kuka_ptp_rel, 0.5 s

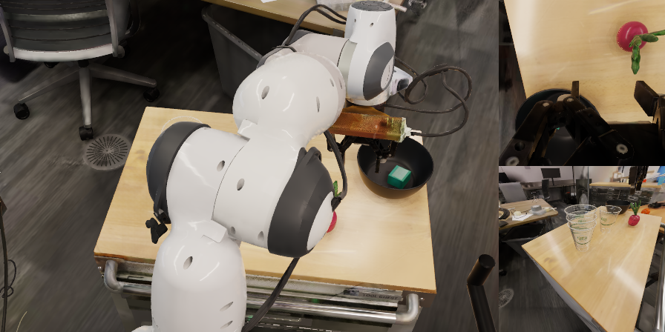R joints -17 9 -5 -108 -7 110 -12, 510 -235 149, -17 -8 -98, 12 99 -11, 66. Camera -281 -107 1033, 65 8 -75, 12 -99 0

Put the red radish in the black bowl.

PTP_REL {A1 0.38, A2 -8.86, A3 0.12, A4 -10.91, A5 3.23, A6 6.36, A7 14.08}
GRIP(65.6)
